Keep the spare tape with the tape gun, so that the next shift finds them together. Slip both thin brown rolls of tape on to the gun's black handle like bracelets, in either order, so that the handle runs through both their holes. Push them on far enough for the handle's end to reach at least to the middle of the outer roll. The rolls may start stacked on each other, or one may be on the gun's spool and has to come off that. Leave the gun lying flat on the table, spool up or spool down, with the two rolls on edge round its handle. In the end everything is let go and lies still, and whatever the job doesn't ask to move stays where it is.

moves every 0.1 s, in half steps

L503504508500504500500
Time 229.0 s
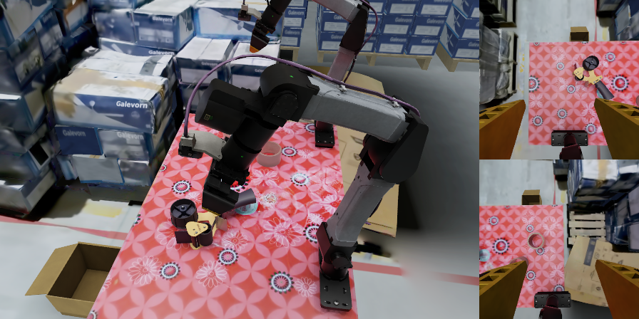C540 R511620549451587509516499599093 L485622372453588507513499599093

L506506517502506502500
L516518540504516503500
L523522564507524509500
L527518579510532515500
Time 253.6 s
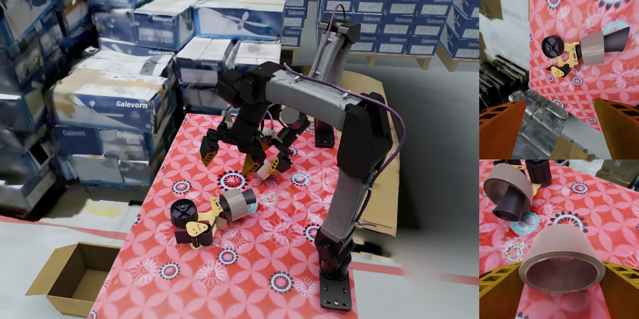C540 R516685466431564467455498589089 L490643411460590485588542521093

R487454403458506562490 L510442468537456507500
R491456404458504560490 L508440469540456509500
R496458412459504558490 L508444471538458509500
R495458436466504545490 L510452483531470506500
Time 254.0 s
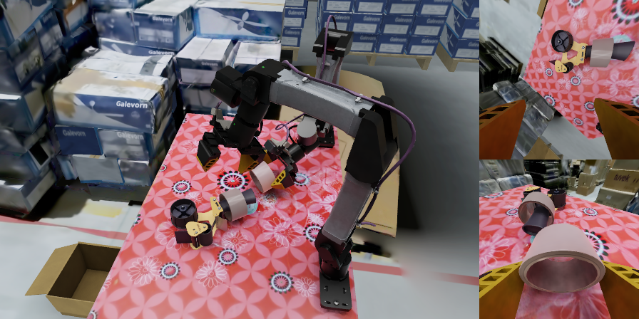C540 R517685453418541460454496589089 L489638405460591488579541545093

R497462446468502535490 L511456488527476506500
R496466452473502528490 L509460493525480505500
R497470448473502526490 L509460491523480507500
R499472448477500521490 L509458493521482507500
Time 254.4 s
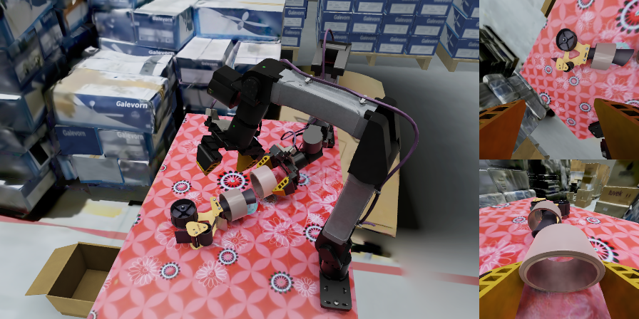C540 R517686447414529458455496589089 L489637402461591490574538556093

R500474452478498517490 L509460495519486508500
R499474464480500515490 L510462499517490508500
R500476468482500513490 L510464499515492506500
R500480468483500510490 L510464499515492506500
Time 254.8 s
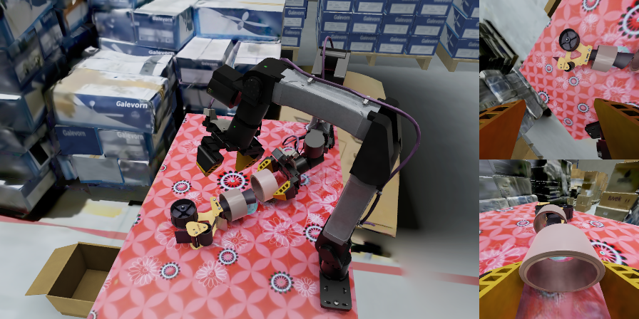C540 R517686445413525457455496589089 L488636401461591490571537560093

R499482466483500508490 L508464499515492508500
R501486466483500508490 L508464499515492508500
R502488469485500506490 L508464501515494508500
R501486476487500506490 L508466501515496506500
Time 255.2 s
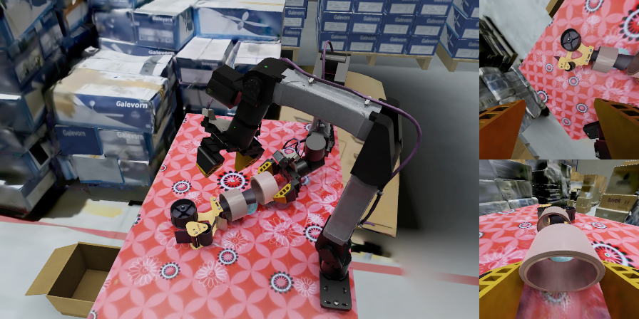C540 R517686442413522457455497589089 L488635400461591491568536563093

R501486480487498506490 L508466503513498506500
R502486482487498506490 L509466505511498507500
R502486482486498504490 L509466507511500509500
R502486482488498504490 L509468507511500507500
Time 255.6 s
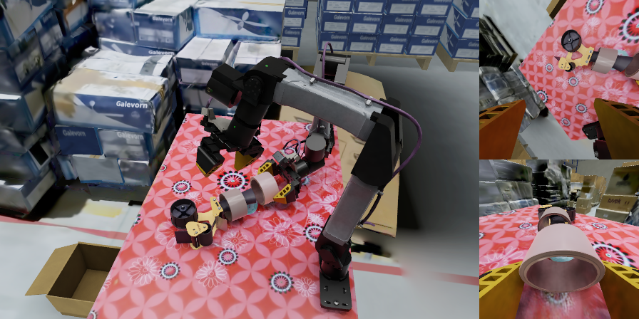C540 R517686441412521457455497589089 L488634400460591491568535565093

R502486484488498504490 L509474505509500507500
R500486488490500503490 L507484505506500503500
R499486492490500503490 L504496503
R497486496492500503490
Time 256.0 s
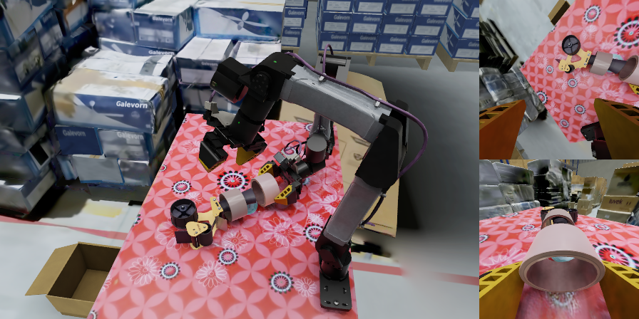C540 R518686440413519455454499589089 L489631400458590495566535566093

R498490498
R498494500
hold
hold
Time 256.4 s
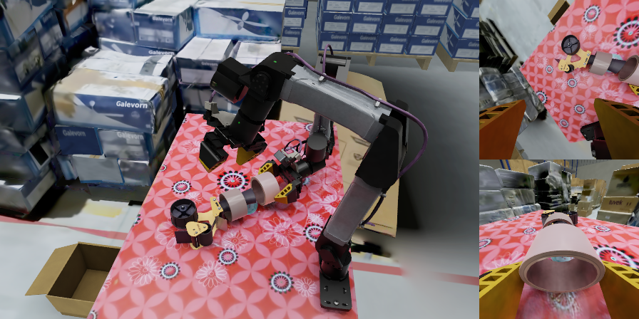C540 R517684439412517455454501589089 L490631400458591495566534567093

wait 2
R496504499
R492506497504500497490
R478506489
R467508482
R457514478506500497490
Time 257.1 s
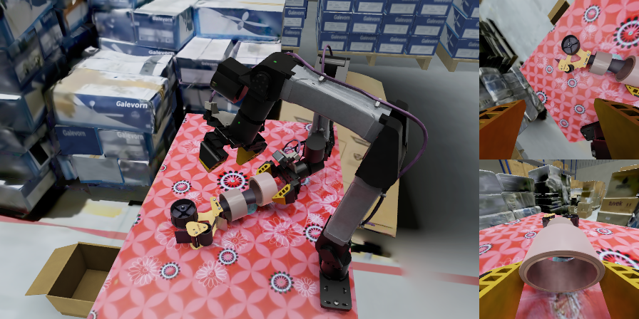C540 R515683437412515455455503589089 L490631400458591495566534567093

R453522480509498495490
R466524484511496494490
R472522486511496494490
R478522487511494494490
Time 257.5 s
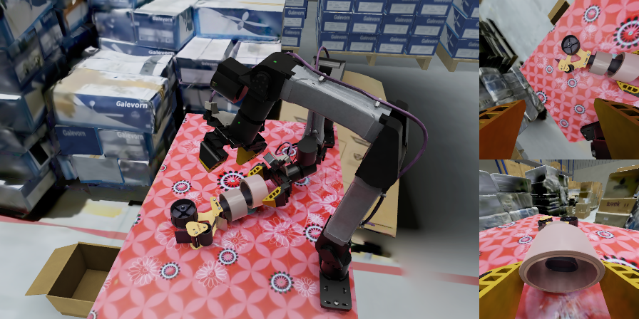C540 R509683434411515457457503590089 L490631400458591495566534567093

R476522487509496495490
R479520491509496495490
R481522491507496495490
R483524492507496495490
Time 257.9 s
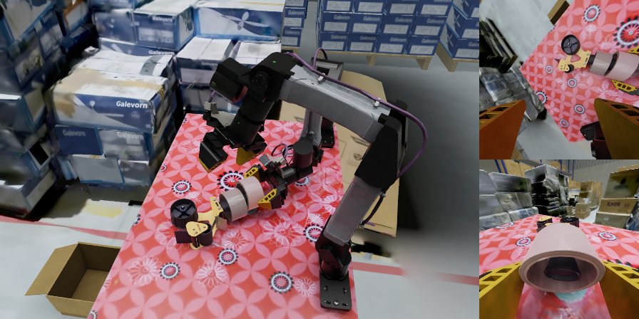C540 R505683433411515457457503590089 L489631400458591495566534566093

R485524494507496495490
R489524495507496495490
R492522497508496497490
R494522497508496497490
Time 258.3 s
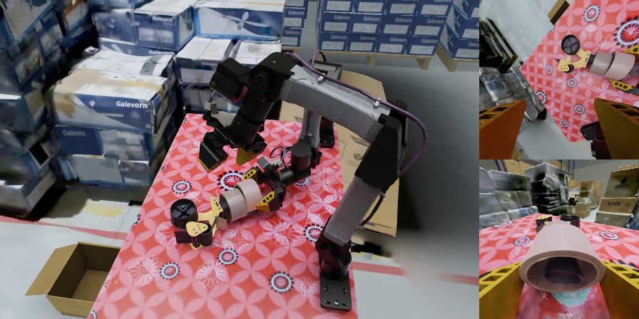C540 R504685432411516457457502590089 L489631400458591495566534566093

R494520499508496497490
R494514499506496497490
R494510497
R494510497
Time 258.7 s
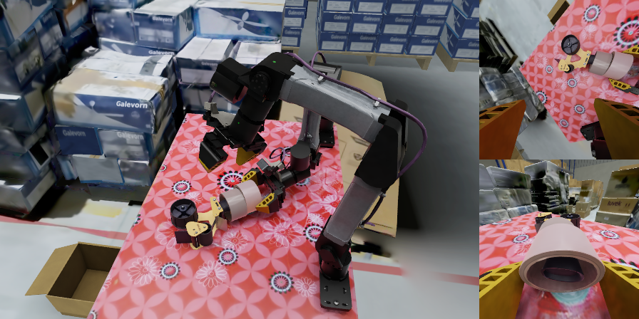C540 R504686432411516457457500590089 L489631400458591495566534566093

R494510499
R494508499
R496508499
R498508498
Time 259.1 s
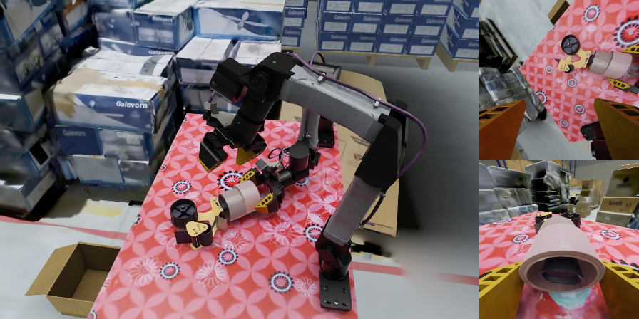C540 R503686432412517456456501590089 L489631400458591495566534566093

R500506498
R500506500
R500506502
R500506502
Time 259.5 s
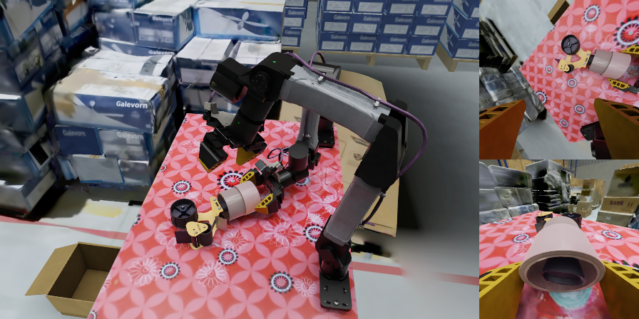C540 R503687432412517456455500589089 L489631400458591495566534566093

R500506502
R500506502
R500506502
R500504502
R500506502
R500504502
R500504502
R500504502
R500504502
R500504502
R500504502
R500504502
R500504502
R500504502
R500504502502502498514
R500504502
R500504502
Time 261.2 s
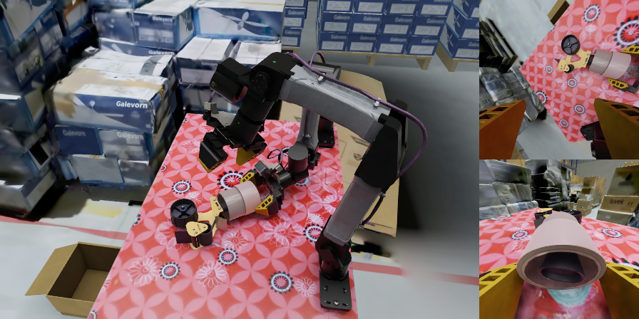C540 R503688432412519456455499589092 L489631400458591495566534566093

R502492500
R502476498494500501500
R501468496494500501500
R502454498
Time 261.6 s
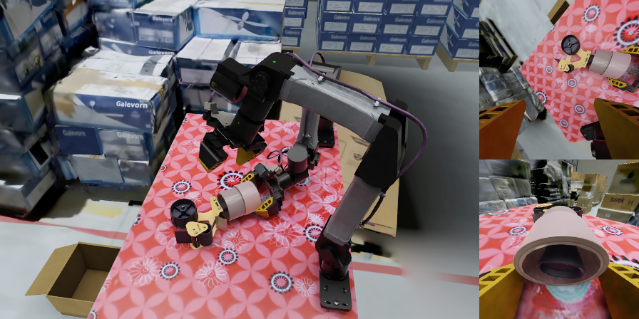C540 R504690433413523457455496589092 L489631400458591495566534566093

R502436498494500503500
R506410499492500503500
R511398505494500503500
R522382511494500503500
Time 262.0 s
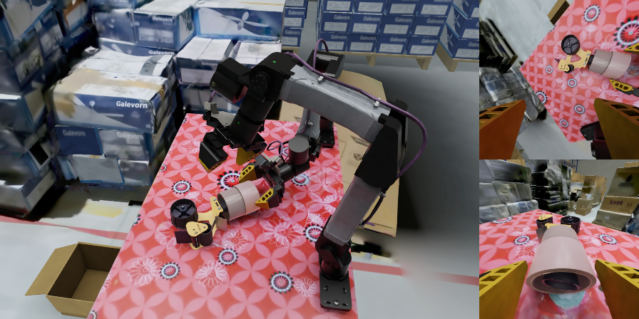C540 R503679432412521457455497589092 L489631400458591495566534566093

R530370516494500503500
R528388516494502503500
R528410512494502503500
R522458511
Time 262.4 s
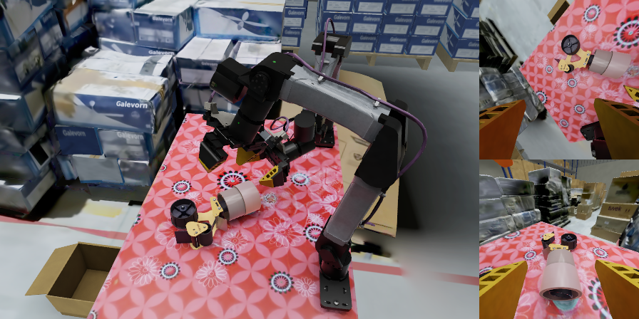C540 R505662433412517455454500589092 L489631400458591495566534566093

R515484510
R511488509
R511480507494504501500
R509476507492504503500
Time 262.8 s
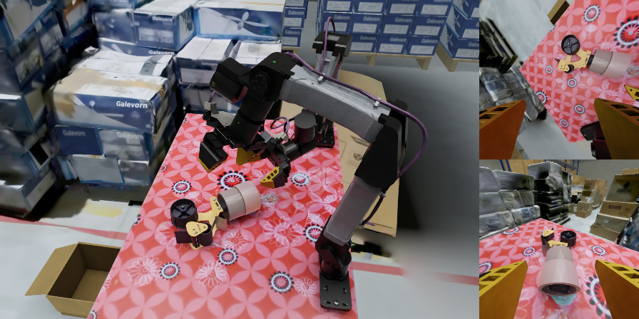C540 R506663434413521456454497589092 L489631400458591495566534566093

R509474505490504503500
R509474505490504503500
R505480505492502503500
R503488504
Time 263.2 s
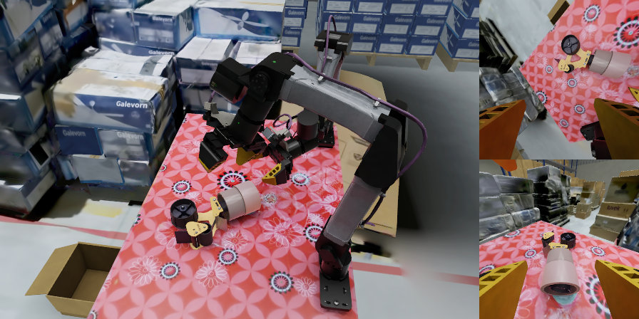C540 R507660434412519456455499589092 L489631400458591495566534566093

R500494502
R500494500
R500494498
R500496498
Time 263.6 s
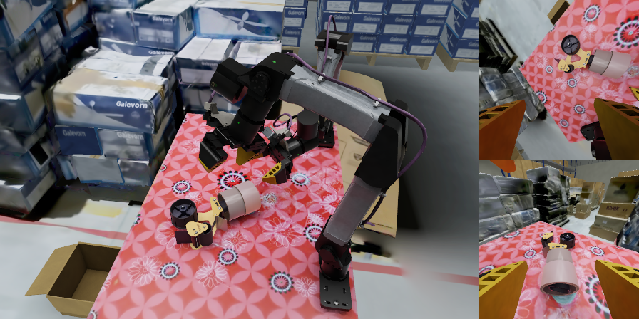C540 R507660435412519457456499590092 L489631400458591495566534566093

R500496498
hold
hold
hold
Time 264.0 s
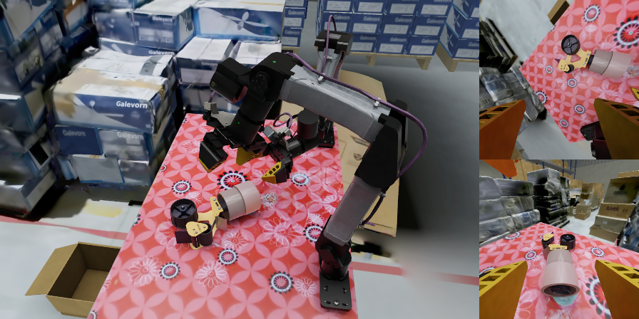C540 R507659435412518456456500590092 L489631400458591495566534566093

hold
hold
hold
hold
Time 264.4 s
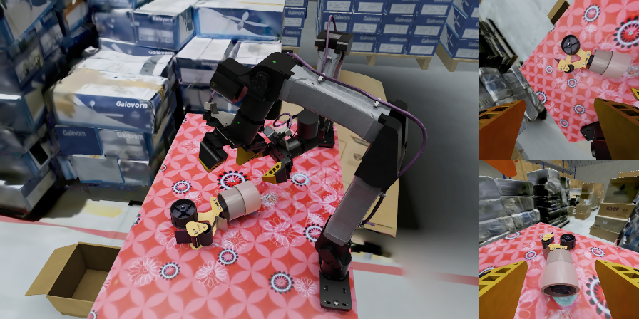C540 R507659435412518456456500590092 L489631400458591495566534566093

hold
hold
hold
hold
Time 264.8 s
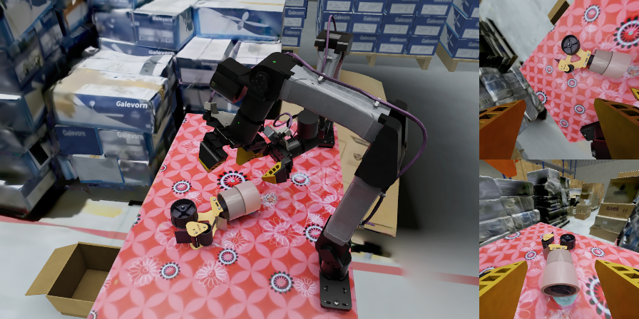C540 R507660435412518456456500590092 L489631400458591495566534566093

hold
hold
hold
